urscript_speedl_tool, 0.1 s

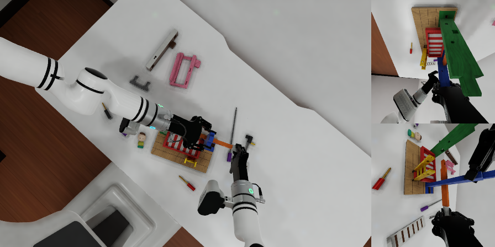R 158 752 15, 9 71 70, 24 -70 67, 19. L 63 668 42, 78 56 -28, 33 0 94, 38. Camera 843, 0 99 13, 100 0 0

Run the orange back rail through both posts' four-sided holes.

speedl(in_tool([0.044, 0.002, 0.009, 0.00, 0.00, 0.00]), a=5) # right
rq_move(255) # right
speedl(in_tool([0.000, 0.000, 0.000, 0.00, 0.00, 0.00]), a=5) # left
rq_move(109) # left
